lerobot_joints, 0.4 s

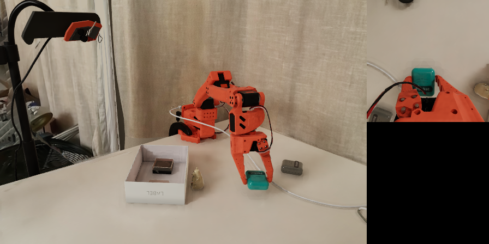R joints 17 45 -50 82 75, 288 -80 44, 21 -6 -98, -55 -83 -6, 40. Camera 664 -474 364, -79 49 -36, 53 85 0
{"j1.pos": 16.5, "j2.pos": 45.1, "j3.pos": -50.1, "j4.pos": 82.4, "j5.pos": 75.2, "grip.pos": 35}

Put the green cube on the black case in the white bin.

{"j1.pos": 18.2, "j2.pos": 44.6, "j3.pos": -57.2, "j4.pos": 88.5, "j5.pos": 76.5, "grip.pos": 26}
